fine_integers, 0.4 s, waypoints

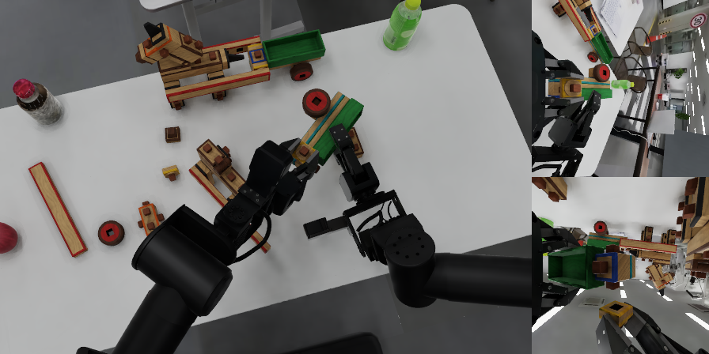R 529 -164 168, 99 14 2, -3 9 100, 52. L 492 -84 230, 56 -71 -43, -78 -63 3, 31. Camera 239 46 1045, 27 -7 -96, -25 -97 0
52948,-16376,16843,10523,13323,12582,5196,49226,-8428,22984,20903,-9747,13043,3088

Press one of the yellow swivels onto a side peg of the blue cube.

52924,-16353,16859,10503,13369,12624,1071,49183,-8823,22049,20844,-9790,13038,0
